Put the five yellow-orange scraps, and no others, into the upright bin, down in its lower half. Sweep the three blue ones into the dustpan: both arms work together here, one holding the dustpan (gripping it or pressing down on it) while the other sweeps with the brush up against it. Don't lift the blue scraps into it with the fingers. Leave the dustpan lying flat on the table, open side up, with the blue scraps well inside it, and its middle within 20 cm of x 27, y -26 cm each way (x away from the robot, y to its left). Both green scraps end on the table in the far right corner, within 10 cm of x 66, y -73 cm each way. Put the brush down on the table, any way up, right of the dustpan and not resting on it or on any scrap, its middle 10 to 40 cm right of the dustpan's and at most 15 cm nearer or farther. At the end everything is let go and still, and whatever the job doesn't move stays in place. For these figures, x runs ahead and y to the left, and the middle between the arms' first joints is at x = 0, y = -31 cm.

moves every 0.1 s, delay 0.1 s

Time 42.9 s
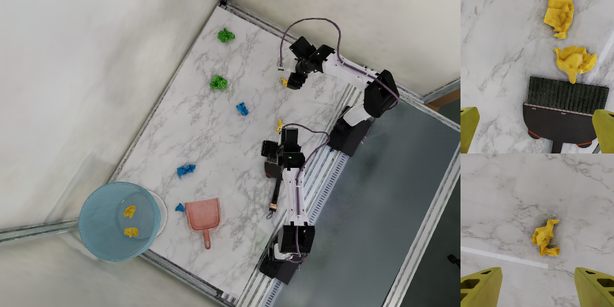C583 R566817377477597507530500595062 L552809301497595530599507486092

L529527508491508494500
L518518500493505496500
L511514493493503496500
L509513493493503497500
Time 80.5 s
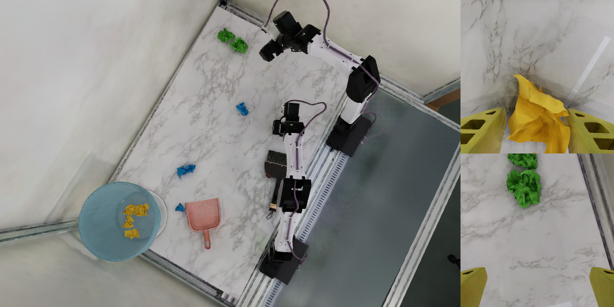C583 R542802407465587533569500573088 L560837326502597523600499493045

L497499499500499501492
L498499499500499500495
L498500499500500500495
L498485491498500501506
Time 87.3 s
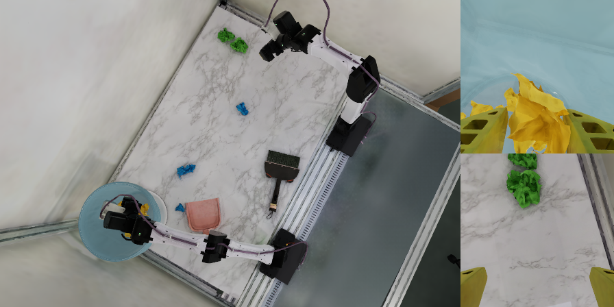C583 R542802407465587533569500573088 L396809241448580530534487593043

L500492499
L500492499
L500492499
L500492499
L500493499
L500493499
L501494500
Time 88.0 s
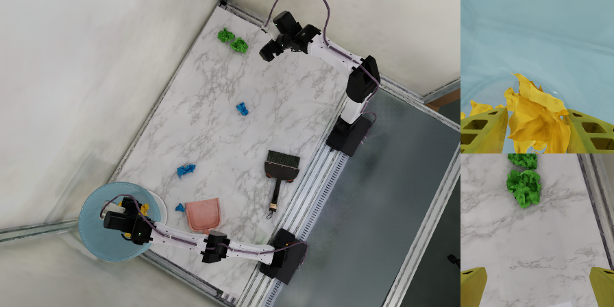C583 R542802407465587533569500573088 L396809241448580530534487593043

L501497499
hold
L501504499
L501508499
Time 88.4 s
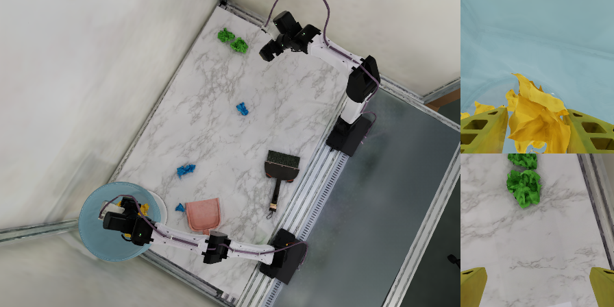C583 R542802407465587533569500573088 L396805241446578531534487593043

L501508499
L501508499
L501494492497497502517
L502479486495494505517
L503460482494493509510
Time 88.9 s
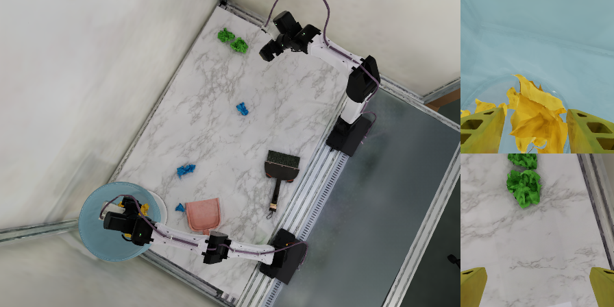C583 R542802407465587533569500573088 L397807240447580528533488594054

L499439482495493514500
L499431484497494516500
L502435486497494516500
L507440488499496514500
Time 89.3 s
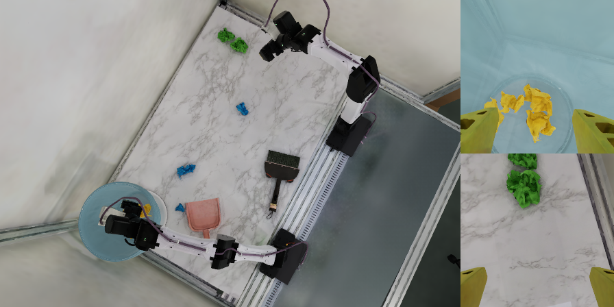C583 R542802407465587533569500573088 L399790235438575522528496596059

L510441490500497514500
L512437493502499515500
L514434494502500516500
L520434496501503516500
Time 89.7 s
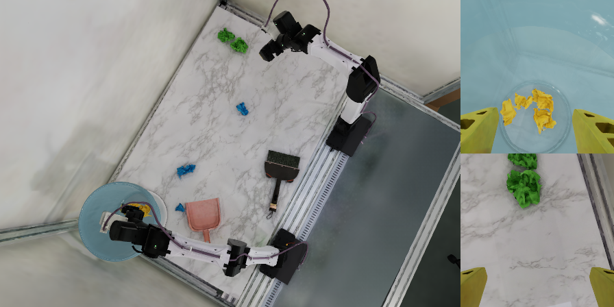C583 R542802407465587533569500573088 L405771232429568520526499597059

L524436496499505516500
L539450497493511514500
L551460498488516512500
L564479499482521508500
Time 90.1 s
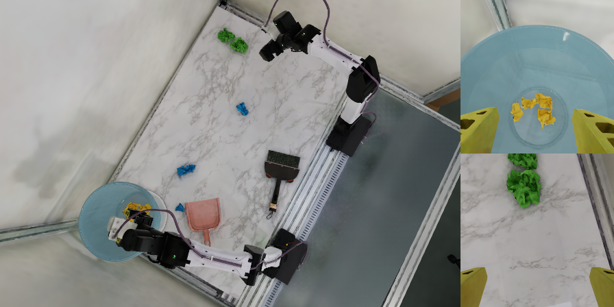C583 R542802407465587533569500573088 L417753229423559522530504595059

L569489503480525506500
L564508507478528503500
L556523509477529500500
L544541513476530497500
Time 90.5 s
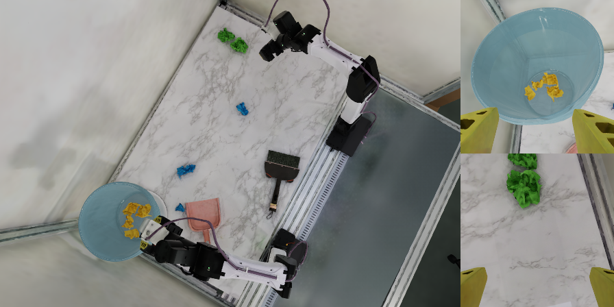C583 R542802407465587533569500573088 L439748224423559525546524586059

L535553515476530495500
L524563516476529494500
L517567517476529494500
L508570518476528495500
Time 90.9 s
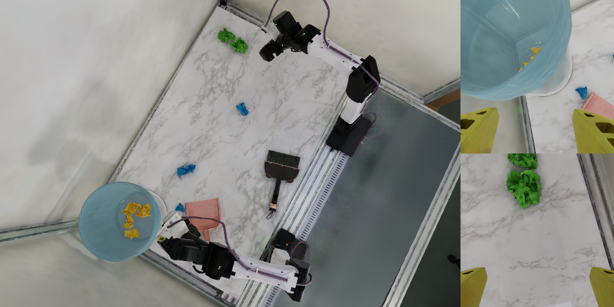C583 R542802407465587533569500573088 L451764224434571526566538564059

L501570518477528496500
L493573517477527497500
L487580515477526496500
L487587514476524493500
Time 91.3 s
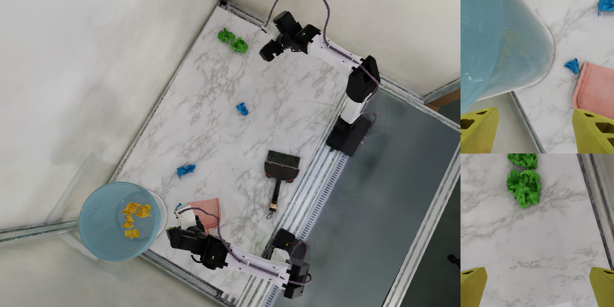C583 R542802407465587533569500573088 L455785227446581524582544537059

L489588513477523492500
L493576512481520493500
L498567511485516492500
L499545509491511495500
